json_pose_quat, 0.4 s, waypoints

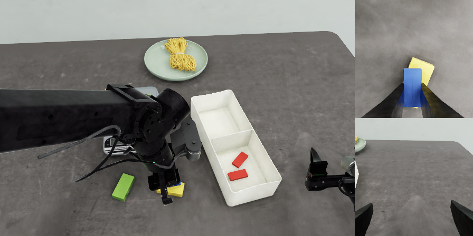R 234 -321 109, 96 -7 -28, -6 -100 4, 88. L 246 17 37, 1 -23 -97, -100 -7 0, 18. Camera -73 29 609, 65 -6 -76, -10 -100 0
{"right": {"position": [0.234, -0.321, 0.109], "rotation": [0.033, 0.798, -0.011, 0.601], "gripper": 0.088}, "left": {"position": [0.246, 0.017, 0.037], "rotation": [0.080, 0.726, -0.678, 0.083], "gripper": 0.018}}

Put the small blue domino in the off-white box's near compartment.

{"left": {"position": [0.255, -0.091, 0.112], "rotation": [0.132, 0.713, -0.687, 0.056], "gripper": 0.000}}
